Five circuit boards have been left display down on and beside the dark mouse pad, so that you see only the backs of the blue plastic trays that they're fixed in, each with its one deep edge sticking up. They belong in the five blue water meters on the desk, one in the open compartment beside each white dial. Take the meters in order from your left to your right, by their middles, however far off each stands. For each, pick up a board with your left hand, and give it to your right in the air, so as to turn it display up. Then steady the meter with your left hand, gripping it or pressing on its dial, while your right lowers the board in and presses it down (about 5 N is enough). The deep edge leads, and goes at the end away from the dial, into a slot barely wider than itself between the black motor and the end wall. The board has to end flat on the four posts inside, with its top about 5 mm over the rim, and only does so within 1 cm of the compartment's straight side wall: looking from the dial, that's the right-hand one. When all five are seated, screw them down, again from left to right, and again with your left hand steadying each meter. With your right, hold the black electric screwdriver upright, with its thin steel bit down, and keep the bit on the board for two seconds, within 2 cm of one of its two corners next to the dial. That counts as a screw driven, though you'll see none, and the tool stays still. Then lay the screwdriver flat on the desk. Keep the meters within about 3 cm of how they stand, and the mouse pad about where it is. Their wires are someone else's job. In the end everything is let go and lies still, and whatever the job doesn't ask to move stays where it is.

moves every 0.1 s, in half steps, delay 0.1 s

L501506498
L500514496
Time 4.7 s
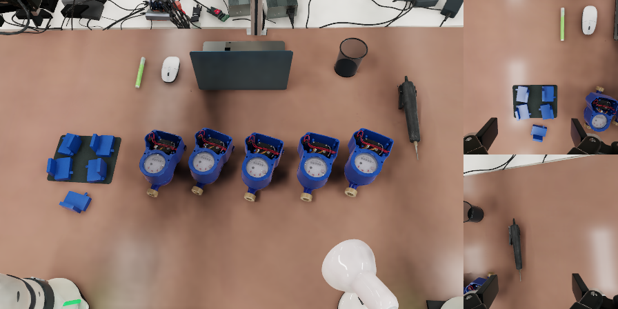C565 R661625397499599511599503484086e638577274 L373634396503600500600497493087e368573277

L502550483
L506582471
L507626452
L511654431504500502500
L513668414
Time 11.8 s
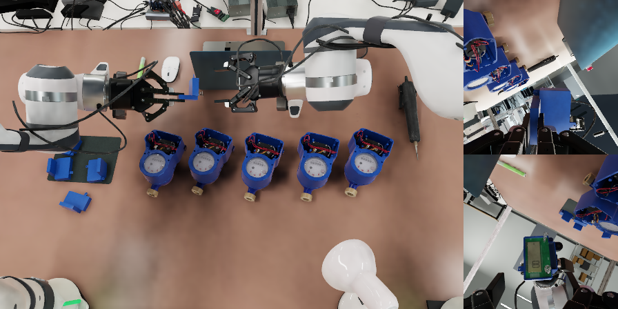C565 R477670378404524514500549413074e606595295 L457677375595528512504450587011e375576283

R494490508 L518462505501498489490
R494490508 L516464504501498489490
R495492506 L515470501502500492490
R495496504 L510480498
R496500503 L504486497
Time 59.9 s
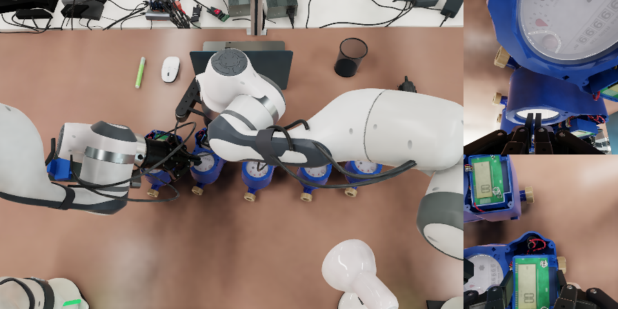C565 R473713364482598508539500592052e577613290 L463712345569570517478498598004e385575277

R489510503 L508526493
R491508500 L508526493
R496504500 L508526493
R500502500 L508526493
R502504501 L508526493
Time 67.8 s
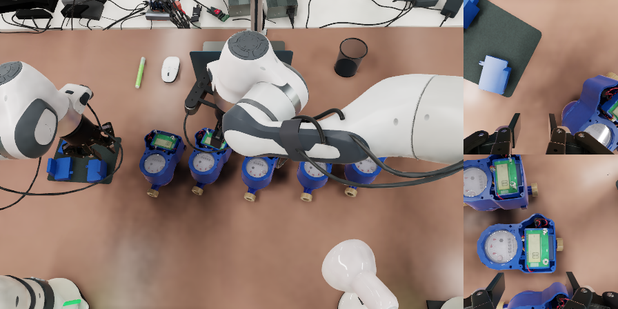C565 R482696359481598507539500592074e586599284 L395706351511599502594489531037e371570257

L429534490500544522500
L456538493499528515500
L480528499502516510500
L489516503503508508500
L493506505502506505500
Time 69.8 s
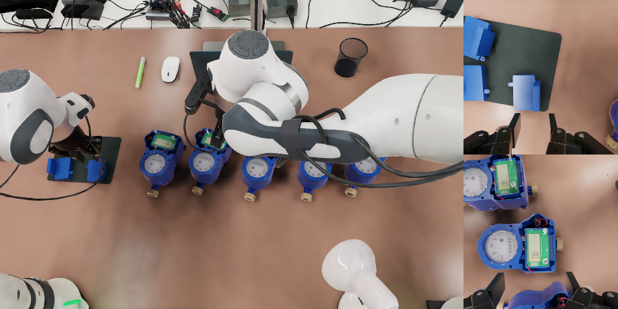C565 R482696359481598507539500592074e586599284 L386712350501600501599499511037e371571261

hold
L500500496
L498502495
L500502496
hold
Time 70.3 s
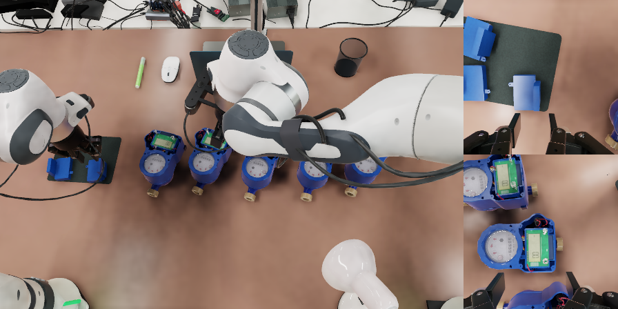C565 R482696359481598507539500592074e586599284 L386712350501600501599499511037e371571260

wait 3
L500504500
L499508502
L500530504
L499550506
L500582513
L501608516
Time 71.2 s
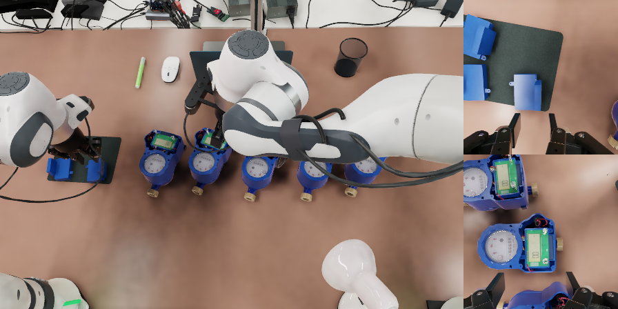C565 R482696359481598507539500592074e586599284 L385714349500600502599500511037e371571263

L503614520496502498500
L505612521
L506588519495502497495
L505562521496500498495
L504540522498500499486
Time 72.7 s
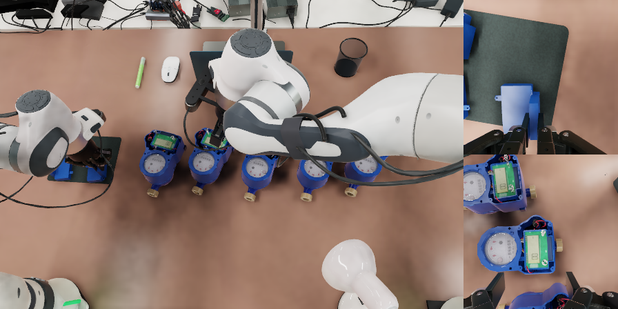C565 R481695360477597507546505589074e588597284 L386730351500600501600500510011e371574279

R538472488474578541500 L500440509
R547466484468586544500 L503398504499502497490
R553464481463588544500 L509360500500504496490
R556464480457588543500 L542336493502520483490
R554466479453586543500 L577328486503534472490
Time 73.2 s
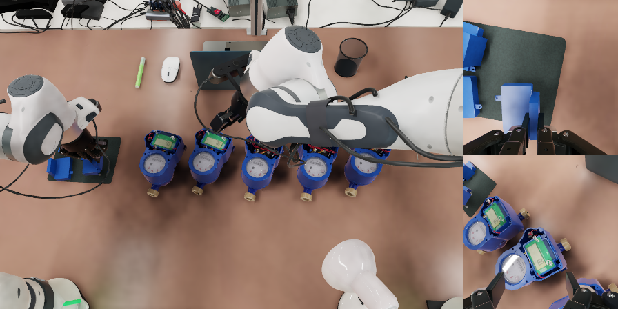C565 R485690361453588505577539551074e596591282 L386717354501600500600499509011e370572270

R553468481448584543500 L625348482508554455490
R553468485445582541500 L657374481510568442490
R554470488438578540500 L676404484516576436490
R553470489435576538500 L683426488522578432490
R554468492430570538500 L686436494529578432490
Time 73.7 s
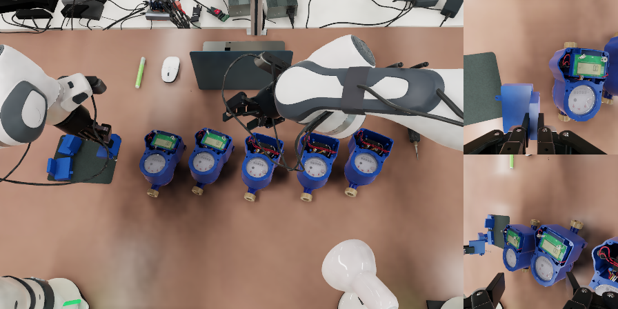C565 R490684359431573503573569498074e605585280 L409695353530595501592472473011e368570253

R553468489426566538500 L686438494535576430490
R552468487420560540500 L686440498543572432490
R552468487419558539500 L687442506547568432490
R552468487414552539500 L687444510553562433490
R550468486412548538500 L688446513559558431490
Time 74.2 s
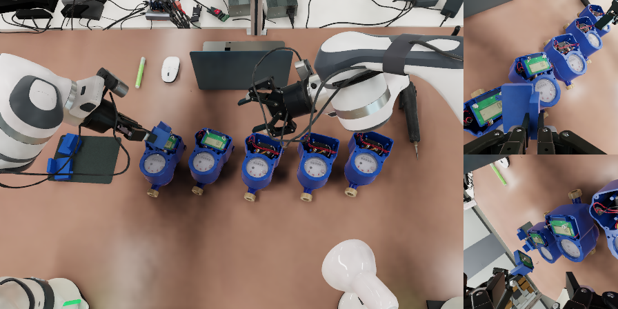C565 R497677359413550503536567435074e612582278 L446682351571570500545453424011e368571258

R549468485408542537500 L687446515565550432490
R550470486405538538500 L686446516568546432490
R549472485407532535500 L678448519570536435490
R548476487411528532500 L670450521569528437490
R541482487429522524500 L636462522556518450490
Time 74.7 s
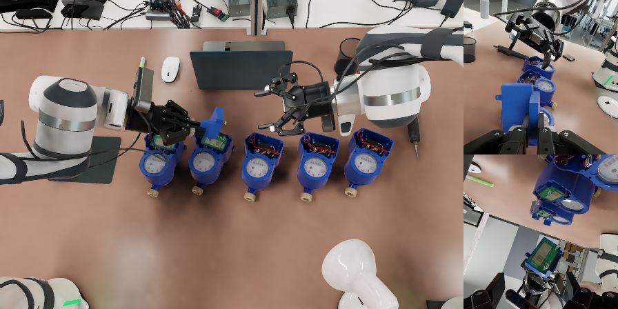C565 R503670358403525501506524403074e617581278 L478671350594534497504481402011e376572269

R533488488446516517500 L605472519542512463490
R524494488464510508500 L565480518526506477490
R517498489478508502500 L539482516516500486490
R514500491487506500500 L523484512510498489490
R514502491489506499500 L519484508507498490490
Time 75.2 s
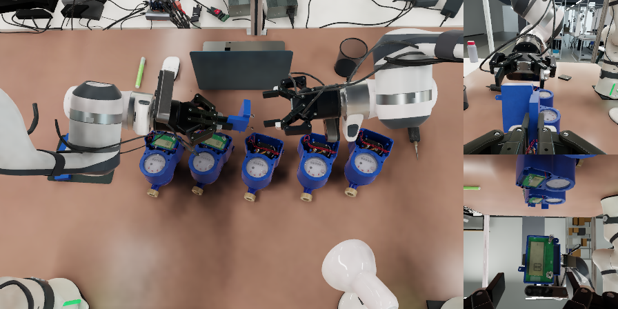C565 R506668358402517501500504400074e619580279 L489670352597522496497497400011e382575277

R514502491490504497500 L518484505506498492490
R515504490490504497500 L517486507505498491490
R514502491495504497500 L513490505503498495490
R512500495 L510496503
R508500497 L505500503
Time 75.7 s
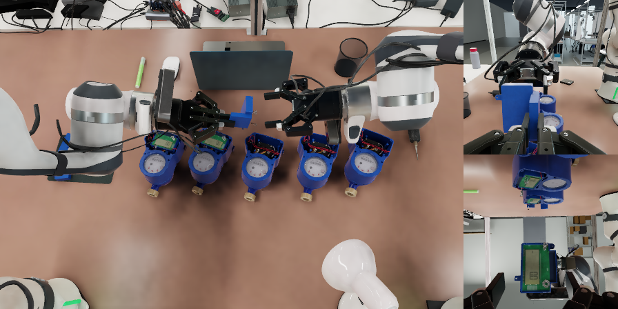C565 R507668357402518501499500400074e619580278 L491668352598519497497499400011e382575277

L503502504
L501504503
R496502503
R496504503
R496504503
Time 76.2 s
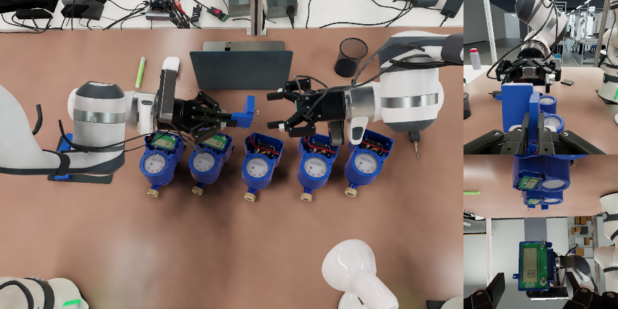C565 R508668356402518502498500400074e619579276 L491668352598519497497499400011e383575277

R496504503
R496504503
R492506503
R487508502
R470514502
R453520503
R446524503
R442526508503498499500
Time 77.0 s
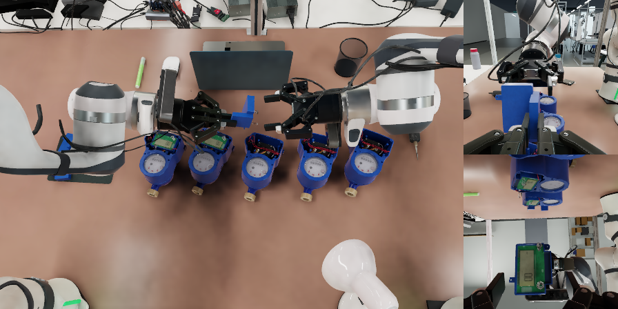C565 R505670355402519502497499400074e618580277 L491668352598519497497499400011e383575277

R454520514
R466514518
R478508520
R484506518
R487504516
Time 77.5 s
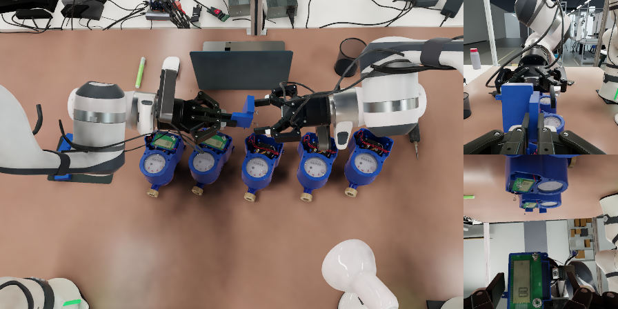C565 R500672355402520502498498400074e616581279 L491668352598519497497499400011e383575277

R488504514
R489504512
R491504509
R495502506499500502460
R499500502499500502460
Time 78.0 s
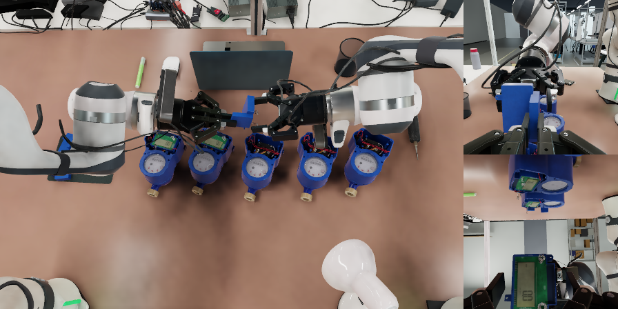C565 R499672357402519502498500400073e616582281 L491668352598519497497499400011e383575277

R502498501500500500460
R504496500500500500460
R505496498500500500460
R504496497500500500460
R504496497500500500460
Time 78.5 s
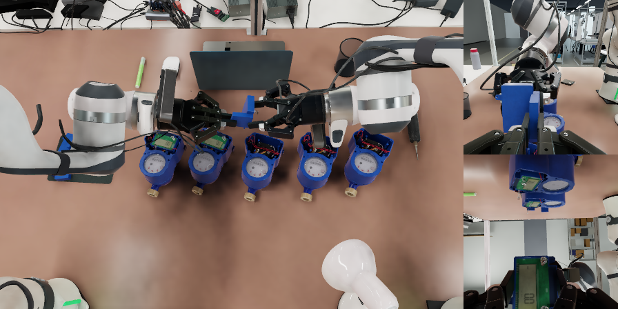C565 R498673357402519502498500400052e616583282 L491668353598519497497499400011e383575277

R504496497
R504498497
R504498497
R504498497
R504498497
R504498497
R504498497
R504498497
R504498497
R504498497
R504498497
R504498497
R504498497 L498500499500500500522
R504498497 L498500499500500500522
L497500501500500500522
L497500501500500500512
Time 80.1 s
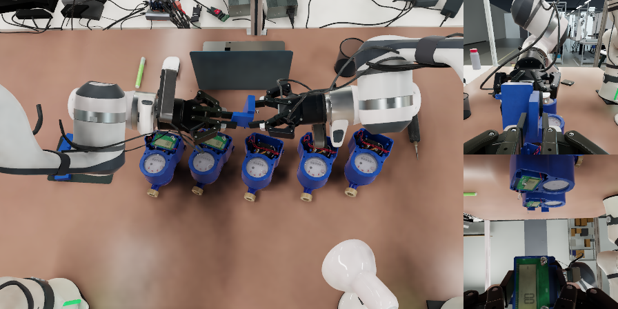C565 R499672357402519502498500400052e616583282 L492668352598519497497499400026e383575277

R497500494
R495502493
R494502495
R493502496
R494500499
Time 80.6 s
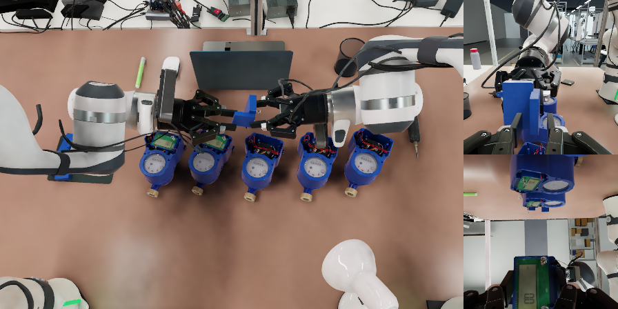C565 R499672357402519502498500400052e616582281 L491668353598519497497499400032e383575277

R496500500
R496502500
R499500502 L491498500
R502500501 L485496499
R510498503 L460492499
R517498502 L440488498
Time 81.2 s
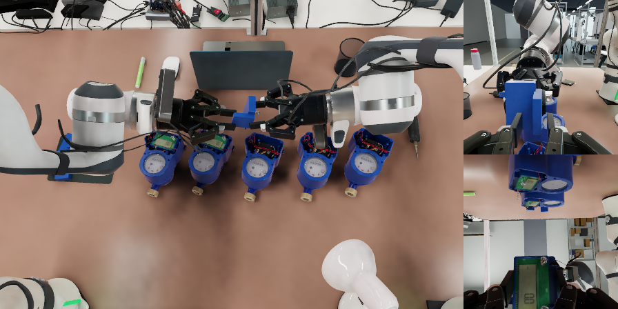C565 R499672356402519502498500400052e616582281 L490668353598518498498499400032e382575277

R521498502504500497490 L441490496
R524500501509498496490 L449492494500500504500
R525504500529494488490 L477506488499498511500
R527512496549490480490 L500520482499498515500
R530522495571482472490 L517536480497496523500
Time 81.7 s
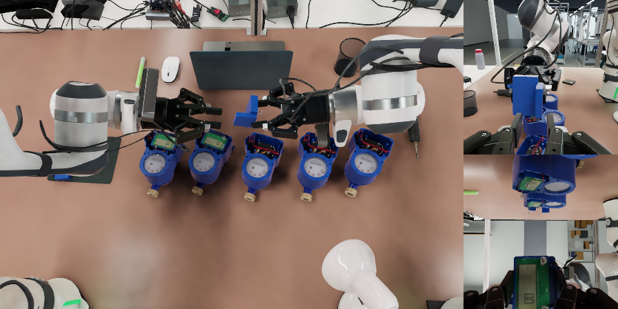C565 R501672357402521502500510400052e616581280 L482667353598520500500500400032e379573274

R532530494585478463490 L530546477497494528500
R531532492594472459490 L537550477496492529500
R531532492595468457490 L541548478496488529500
R531530492595462457490 L542546484496486529493
R533530493593458456490 L542544488497486528493
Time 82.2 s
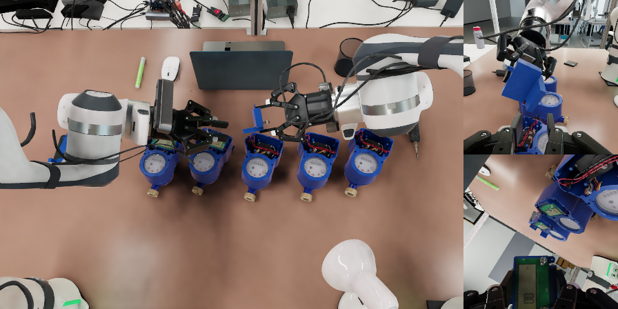C565 R505678356409541504523558422052e616579275 L487677348593536503504498400032e381573272

R534530495593454456490 L543542491497486528484
R535532498590450457490 L544544494495486527491
R535532498587446455490 L546550495495484527482
R535530498584444456490 L549556497495484527490
R534530500582440455490 L552562496497484528488
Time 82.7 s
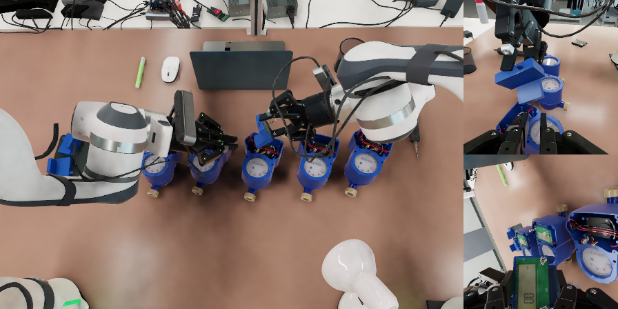C565 R510683355421562506559577475052e615578271 L492683344586551509512498401007e384574270

R533528497580436456490 L554566497497486528500
R533528497576432454490 L556568498497484528500
R534528500572428454490 L556570498495484527500
R534526500569426455490 L553578498496484525500
R533526502566424456490 L550586499497486523500
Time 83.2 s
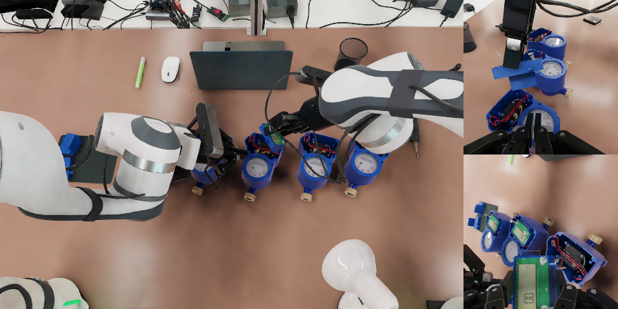C565 R515689353439579508575554538052e613577269 L498692340575564514520499402004e392576273

R533526502562420456490 L543590504498488517496
R533526502558418454490 L537592508498490512514
R530522502552420457490 L529580513500494509500
R528520503546422459490 L523566517501498507500
R520516504535438468490 L519550519502498505491
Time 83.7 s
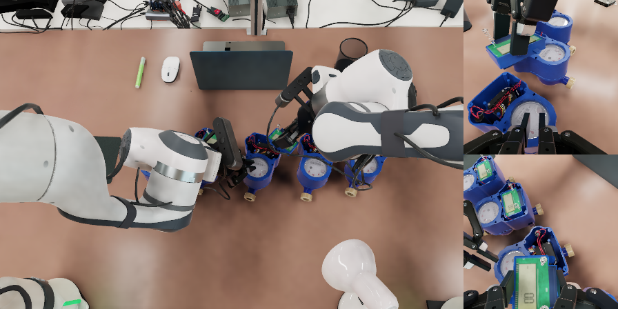C565 R520694353457590510556518581052e613578269 L501704339570569516524498403016e400580277

R516512504524452476490 L518540516503498504486
R511508506515470485490 L517532511503498504487
R508504506509480491490 L516528508
R505502507505488494490 L515526506
R505502507505490496490 L512526507
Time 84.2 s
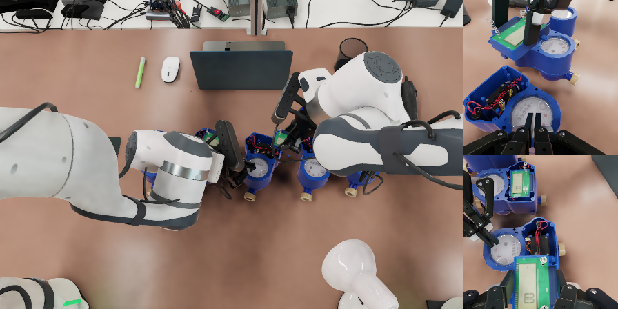C565 R522695352464593512538503592052e612578269 L502708340569570517525498403004e403583279

R503500508505492496490 L512526507
R503500508504492497490 L512528507
R501500507504494497490 L512528507
R499500506 L512528507
R498500504 L512528507
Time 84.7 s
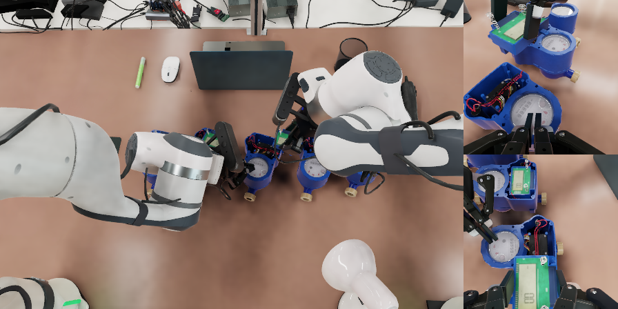C565 R522696353466593513535500594052e612578269 L501710340569570517525499403004e404583279

R496498503 L513528505
R496498503 L515528506
R496498503 L516528504
R496498503 L516528504
L515528506
